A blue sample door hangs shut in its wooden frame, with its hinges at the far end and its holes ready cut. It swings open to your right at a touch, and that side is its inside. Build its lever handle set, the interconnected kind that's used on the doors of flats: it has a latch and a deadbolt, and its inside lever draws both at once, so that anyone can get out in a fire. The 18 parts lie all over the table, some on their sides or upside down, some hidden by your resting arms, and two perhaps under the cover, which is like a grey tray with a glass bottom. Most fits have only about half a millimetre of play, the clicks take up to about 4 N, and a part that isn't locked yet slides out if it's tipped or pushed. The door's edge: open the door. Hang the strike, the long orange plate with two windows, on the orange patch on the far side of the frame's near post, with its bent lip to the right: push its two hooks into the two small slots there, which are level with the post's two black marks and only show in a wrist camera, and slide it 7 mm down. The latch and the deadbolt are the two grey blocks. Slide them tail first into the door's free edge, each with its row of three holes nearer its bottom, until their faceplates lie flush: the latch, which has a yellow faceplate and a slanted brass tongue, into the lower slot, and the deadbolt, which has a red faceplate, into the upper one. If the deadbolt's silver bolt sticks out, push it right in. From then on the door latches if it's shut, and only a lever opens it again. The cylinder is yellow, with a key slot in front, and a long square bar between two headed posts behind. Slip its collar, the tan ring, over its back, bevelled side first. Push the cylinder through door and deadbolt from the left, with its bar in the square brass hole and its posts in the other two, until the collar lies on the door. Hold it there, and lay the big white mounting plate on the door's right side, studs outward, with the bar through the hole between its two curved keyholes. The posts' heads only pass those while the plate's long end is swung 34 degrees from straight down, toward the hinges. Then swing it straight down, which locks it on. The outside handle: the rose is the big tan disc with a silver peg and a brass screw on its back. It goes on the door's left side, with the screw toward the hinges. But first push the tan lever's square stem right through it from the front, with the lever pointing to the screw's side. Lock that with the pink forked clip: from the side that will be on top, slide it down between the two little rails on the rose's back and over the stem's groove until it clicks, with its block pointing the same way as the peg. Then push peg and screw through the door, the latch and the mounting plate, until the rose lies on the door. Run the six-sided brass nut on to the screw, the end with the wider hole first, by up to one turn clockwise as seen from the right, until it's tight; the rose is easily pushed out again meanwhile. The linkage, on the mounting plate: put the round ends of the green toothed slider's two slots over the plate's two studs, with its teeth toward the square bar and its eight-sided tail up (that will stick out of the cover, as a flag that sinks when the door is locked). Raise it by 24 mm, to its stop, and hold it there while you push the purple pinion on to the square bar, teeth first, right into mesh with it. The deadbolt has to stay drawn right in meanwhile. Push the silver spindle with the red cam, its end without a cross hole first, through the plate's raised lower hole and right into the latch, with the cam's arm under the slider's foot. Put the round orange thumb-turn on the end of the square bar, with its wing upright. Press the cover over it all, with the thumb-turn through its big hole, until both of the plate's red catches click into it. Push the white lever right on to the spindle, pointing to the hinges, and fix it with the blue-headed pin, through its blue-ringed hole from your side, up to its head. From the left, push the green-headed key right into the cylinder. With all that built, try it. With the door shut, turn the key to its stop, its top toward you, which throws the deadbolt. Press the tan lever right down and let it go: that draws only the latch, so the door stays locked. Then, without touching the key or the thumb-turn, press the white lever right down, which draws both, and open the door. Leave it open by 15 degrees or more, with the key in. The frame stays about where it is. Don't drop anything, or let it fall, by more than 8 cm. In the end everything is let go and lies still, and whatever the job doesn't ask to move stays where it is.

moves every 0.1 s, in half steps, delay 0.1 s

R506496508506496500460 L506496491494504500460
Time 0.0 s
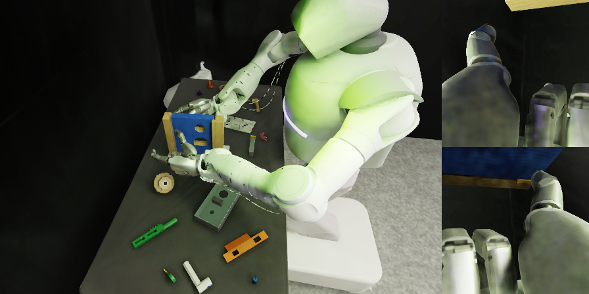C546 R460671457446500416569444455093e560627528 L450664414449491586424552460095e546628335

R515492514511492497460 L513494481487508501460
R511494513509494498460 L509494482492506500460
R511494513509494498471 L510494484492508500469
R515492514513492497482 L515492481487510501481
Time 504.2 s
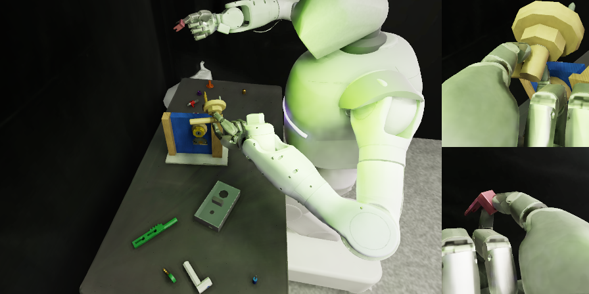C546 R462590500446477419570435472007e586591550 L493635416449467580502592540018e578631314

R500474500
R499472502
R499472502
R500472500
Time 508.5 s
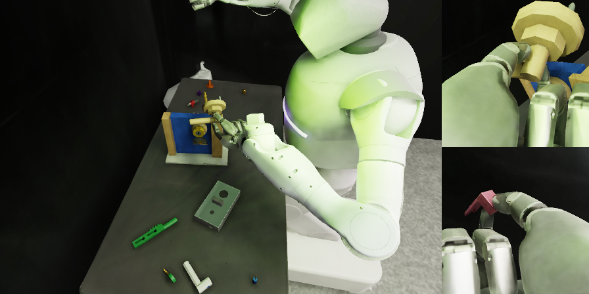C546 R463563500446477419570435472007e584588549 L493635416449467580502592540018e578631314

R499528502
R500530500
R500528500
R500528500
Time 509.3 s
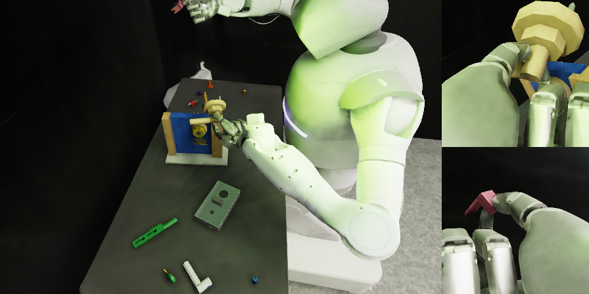C546 R463574500446476419570435472007e586590550 L493635416449467580502592540018e578631314

R500530500
R499530502
R500530500
R500528500
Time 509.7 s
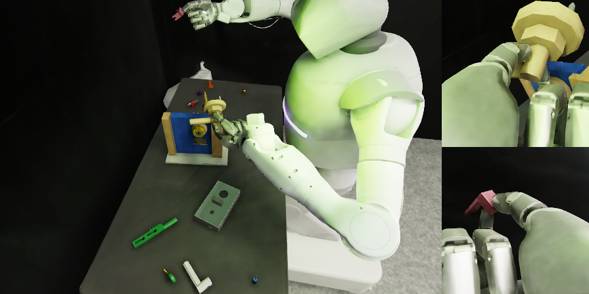C546 R462581500446476419570435472007e586591550 L493635416449467580502592540018e578631314

R500528500
R500530500
R502530501
R502528501
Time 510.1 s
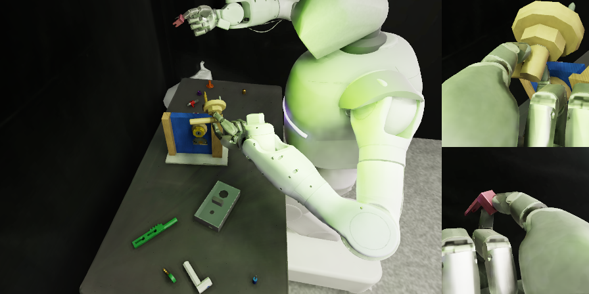C546 R462586500446476419570435472007e586592550 L493635416449467580502592540018e578631314

R500528500
R499530502
R499530502
R498528501
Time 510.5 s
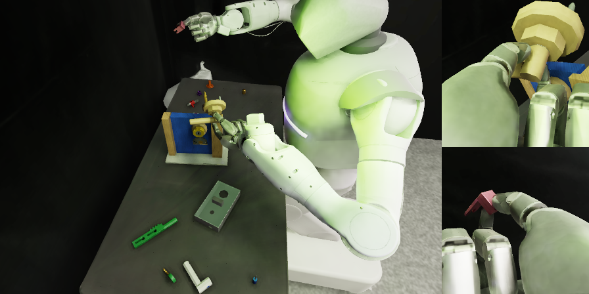C546 R463593501446476420570435472007e586593550 L493635416449467580502592540018e578631314

R498528501
R499526502
R498502506
R496480507
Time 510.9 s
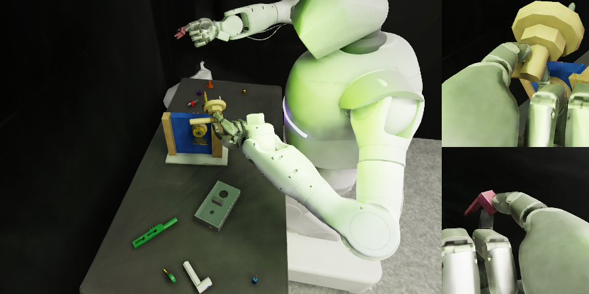C546 R462598501445477420570434472007e585594550 L493635416449467580502592540018e578631314

R496472507
R496472507
R496472507
R496472507e500506500
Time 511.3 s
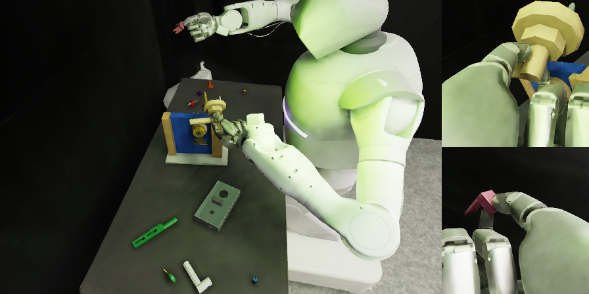C546 R461593503445477419570435471007e585593550 L493635416449467580502592540018e578631314

R496472507e498506499
R496478509
R496474507
R496474507
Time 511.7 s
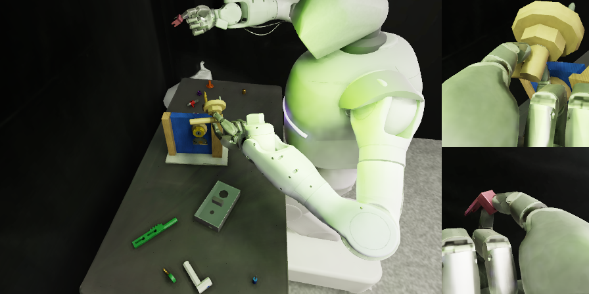C546 R460587505445477419570435471007e585593550 L493635416449467580502592540018e578631314

R496472507
R496472507
R496472507
R496472507
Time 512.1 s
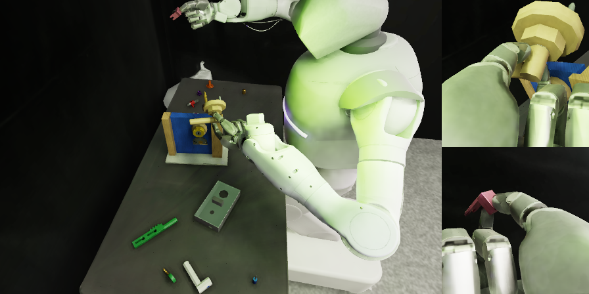C546 R459581506445477419570435471007e585592549 L493635416449467580502592540018e578631314

R496472507
R496474507
R496472507
R496472507
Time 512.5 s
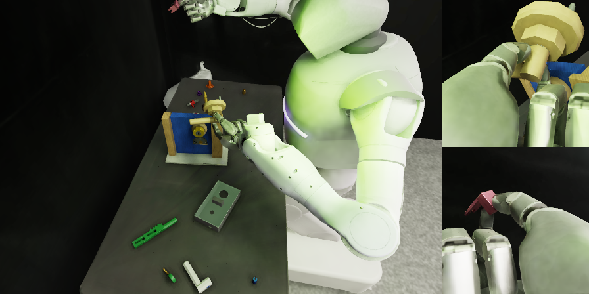C546 R459576508445477419570435471007e584591549 L493635416449467580502592540018e578631314

R497472505
R497472505
R496472507
R496474507
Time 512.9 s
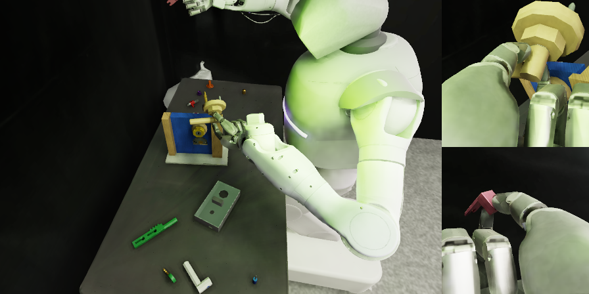C546 R458570510445477420570435471007e582590549 L493635416449467580502592540018e578631314

R496472507
R496472507
R496472507
R496472507
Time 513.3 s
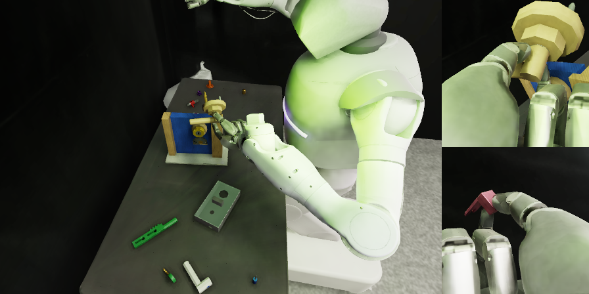C546 R457564512445477420570435471007e581589548 L493635416449467580502592540018e578631314

R497472505
R497474505
R496474507
R496472507
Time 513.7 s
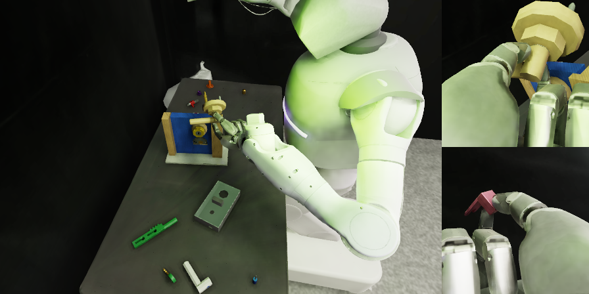C546 R456559513445477420570435472007e579587548 L493635416449467580502592540018e578631314

R496472507
R496472507
R496472507
R497472505
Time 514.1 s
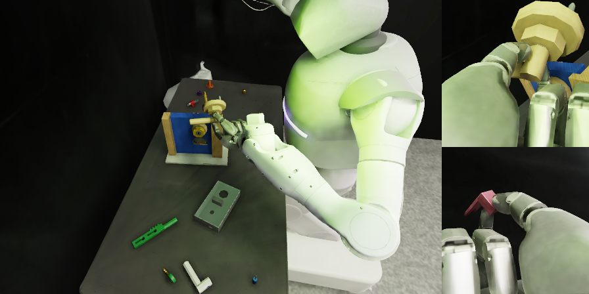C546 R455553515445476420570434472007e577585546 L493635416449467580502592540018e578631314

R497474505
R496474507
R494472507
R494472507
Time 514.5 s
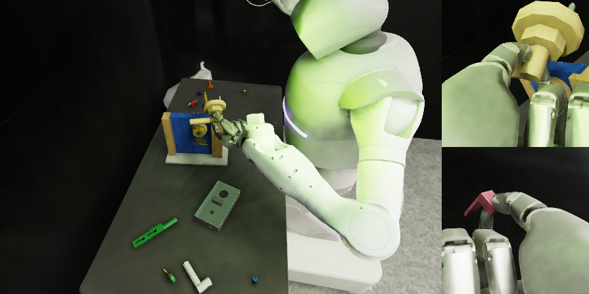C546 R454548516445476420570434472007e575584545 L493635416449467580502592540018e578631314

R497474505
R496474507
R496472507
R497472505e494474490
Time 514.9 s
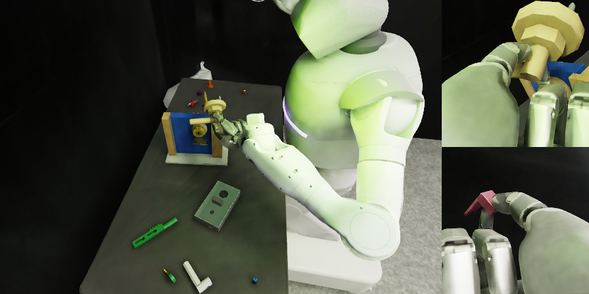C546 R453542518445476420570434472007e573581544 L493635416449467580502592540018e578631314

R497472505e496472491
R498470508
R496474507
R496474507
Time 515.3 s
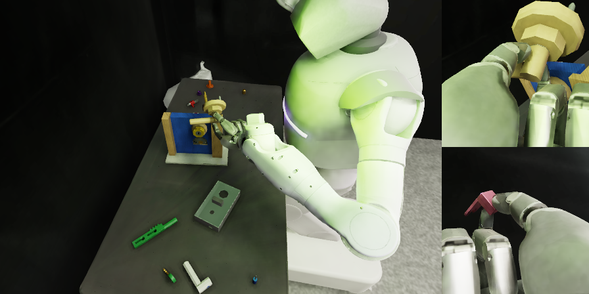C546 R452536520445477420570435471007e571577542 L493635416449467580502592540018e578631314

R497472505
R497474505
R497476505e495472486
R497474505e496468484
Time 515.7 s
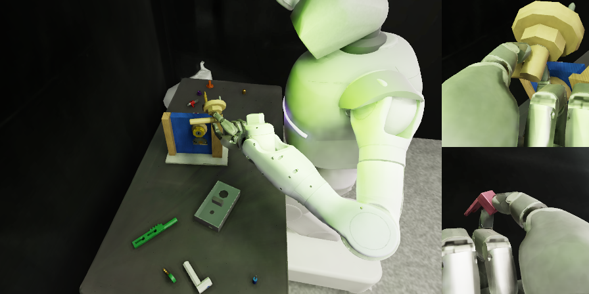C546 R451531521446477419570434472007e569574539 L493635416449467580502592540018e578631314

R497470505
R497482503
R500494500
R500498500
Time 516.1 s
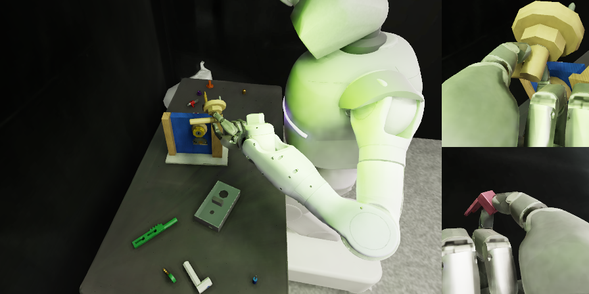C546 R451526523445477420570435471007e568570537 L493635416449467580502592540018e578631314

hold
hold
hold
R503512497
R504522493
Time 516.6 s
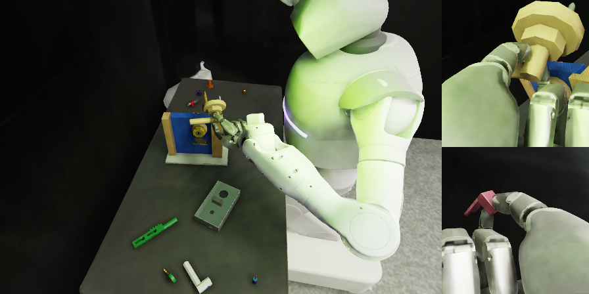C546 R451526523446477419570435471007e568569537 L493635416449467580502592540017e578631314

R503528495
R503518497
R502518499
R503524497e517496507
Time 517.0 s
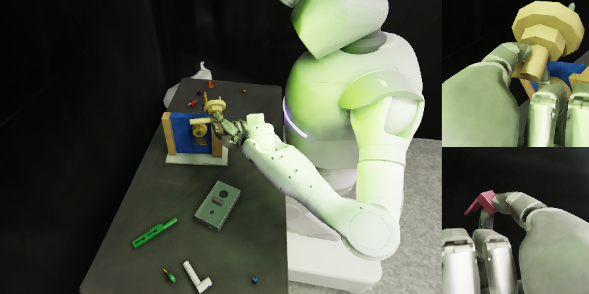C546 R452530521446476419570435472007e570572539 L493635416449467580502592540017e578631314

R503530497e518496509
R506524493
R503526495
R503522497
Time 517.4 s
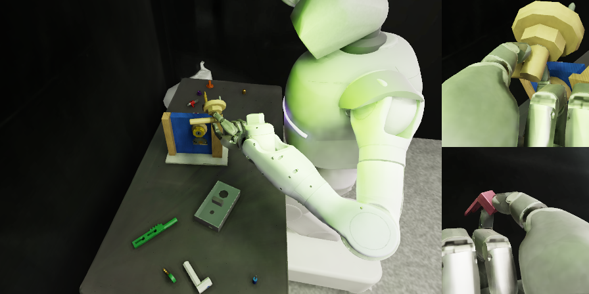C546 R452536519446477419570435472007e573572541 L493635416449467580502592540017e578631314

R503522497
R503526495
R503528495
R503528495
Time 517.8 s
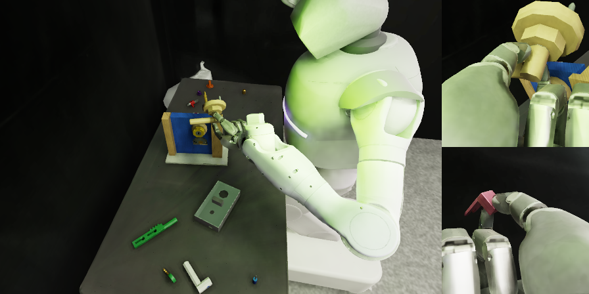C546 R453541518446476419570435472007e575574543 L493635416449467580502592540017e578631314

R503528495e513500506
R503526497e512498503
R505522495
R504526493
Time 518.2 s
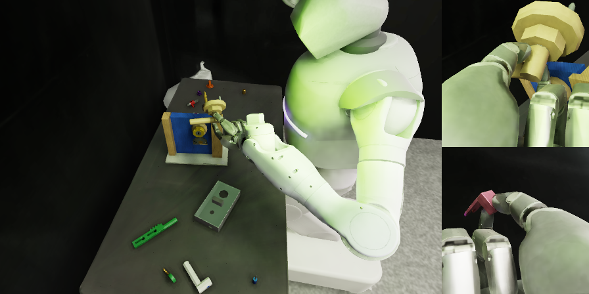C546 R454547516446477419570435472007e578575544 L493635416449467580502592540017e578631314

R503528495
R503528495
R503528495
R503526495
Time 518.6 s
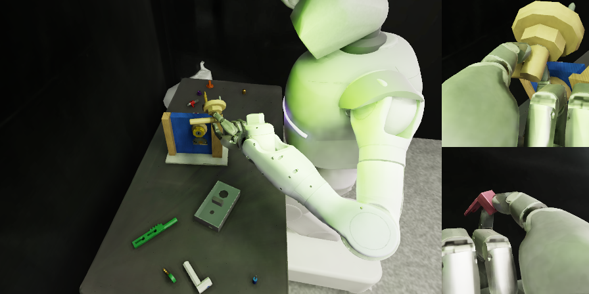C546 R455552514446476419570435472007e579577546 L493635416449467580502592540017e578631314

R503526495
R503526495
R503528495
R503528495
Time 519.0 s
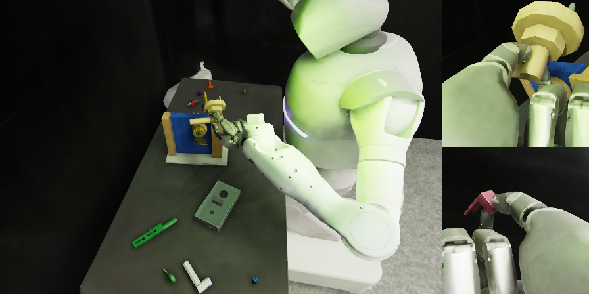C546 R456557513446476419570435472007e581579546 L493635416449467580502592540017e578631314

R503528495
R503526495
R503526495
R503528495
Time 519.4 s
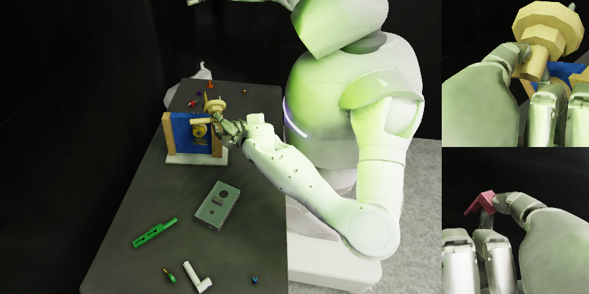C546 R457563511446476419570435472007e582581547 L493635416449467580502592540017e578631314

R503528495
R504528493
R504528493
R503526495
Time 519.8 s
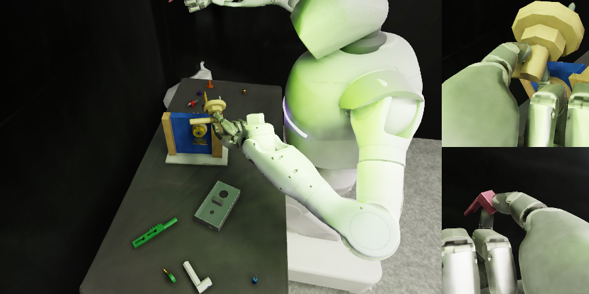C546 R457568510446476419570435472007e583582548 L493635416449467580502592540017e578631314

R503526495
R503526495
R503528495
R506528493
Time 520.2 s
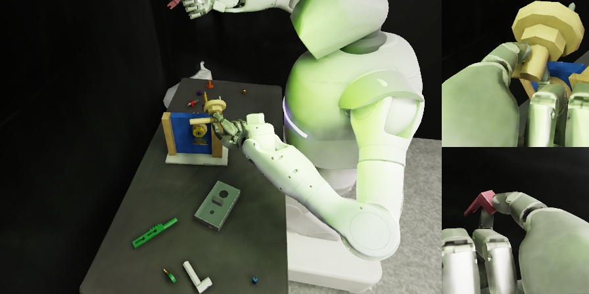C546 R458573508446476419570435472007e584584548 L493635416449467580502592540017e578631314

R506528493
R503526495
R503526495
R503528495
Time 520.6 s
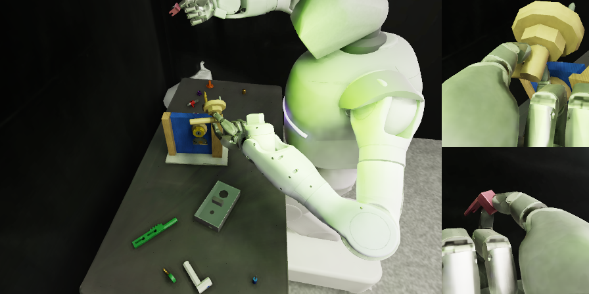C546 R459579507446476419570435472007e585585549 L493635416449467580502592540017e578631314

R503528495
R504528493
R504528493
R503526495
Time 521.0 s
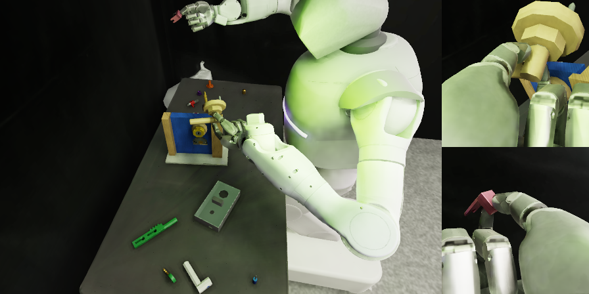C546 R460585505446476419570435472007e585586549 L493635416449467580502592540017e578631314

R503526495
R504526493
R504528493
R504528493
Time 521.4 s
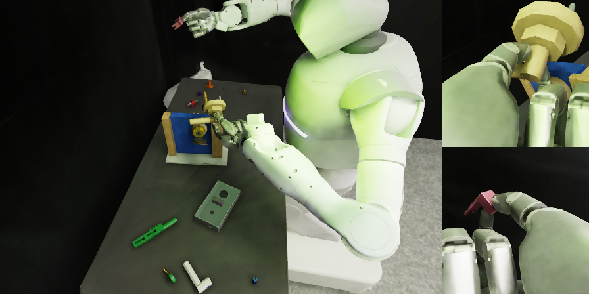C546 R461590504446476419570435472007e585587549 L493635416449467580502592540017e578631314

R504528493
R504526493e501516502
R507514504e507516504
R511504513
